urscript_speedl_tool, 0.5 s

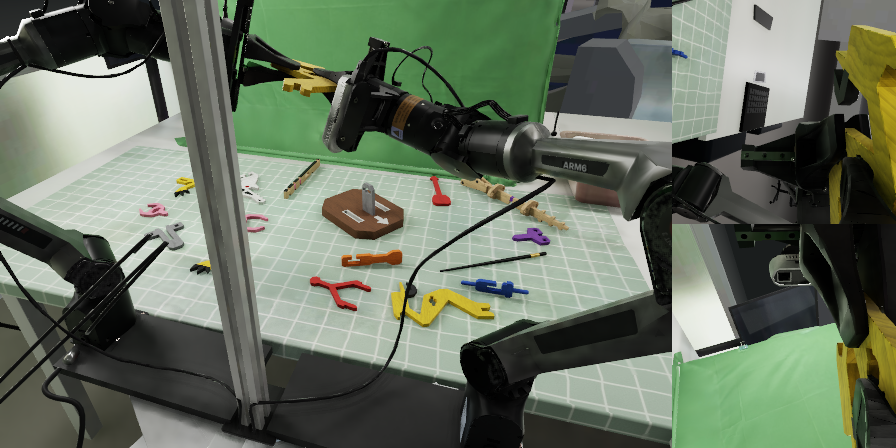R -18 148 603, -75 -17 64, 27 -96 5, 8. L -63 136 604, 96 27 7, 27 -96 6, 8. Camera 531, 0 54 84, 100 0 0

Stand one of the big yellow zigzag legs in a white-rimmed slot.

speedl(in_tool([0.000, -0.001, 0.000, 0.00, 0.00, 0.00]), a=5) # right
rq_move(255) # right
speedl(in_tool([0.001, 0.002, -0.001, -0.01, 0.00, 0.00]), a=5) # left
rq_move(202) # left
